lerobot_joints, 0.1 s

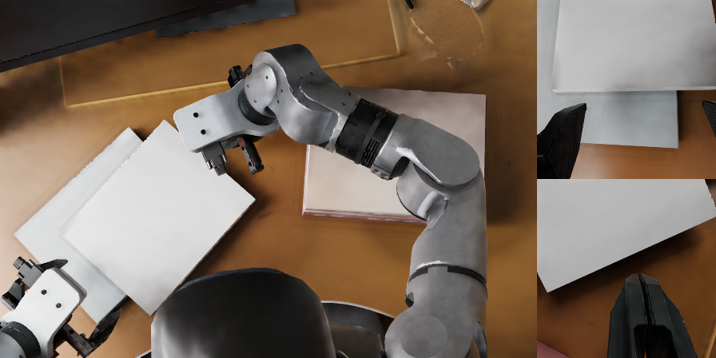R joints -67 -29 59 14 9 34 67, 272 8 43, -15 45 -88, 97 25 -4, 0. L joints 57 70 20 -37 -34 8 -28, 130 185 50, 42 -52 -74, -78 -63 0, 81. Camera 77 -14 965, 16 -3 -99, -17 -99 0
{"right_j1.pos": -67.3, "right_j2.pos": -29.3, "right_j3.pos": 58.5, "right_j4.pos": 14.1, "right_j5.pos": 9.5, "right_j6.pos": 34.5, "right_j7.pos": 67.4, "right_grip.pos": 0, "left_j1.pos": 57.2, "left_j2.pos": 70.5, "left_j3.pos": 20.0, "left_j4.pos": -36.8, "left_j5.pos": -33.9, "left_j6.pos": 8.0, "left_j7.pos": -28.3, "left_grip.pos": 98}

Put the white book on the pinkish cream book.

{"right_j1.pos": -68.0, "right_j2.pos": -29.2, "right_j3.pos": 57.8, "right_j4.pos": 14.6, "right_j5.pos": 9.1, "right_j6.pos": 33.9, "right_j7.pos": 67.4, "right_grip.pos": 0, "left_j1.pos": 57.8, "left_j2.pos": 70.8, "left_j3.pos": 20.3, "left_j4.pos": -37.2, "left_j5.pos": -34.3, "left_j6.pos": 8.7, "left_j7.pos": -28.5, "left_grip.pos": 100}
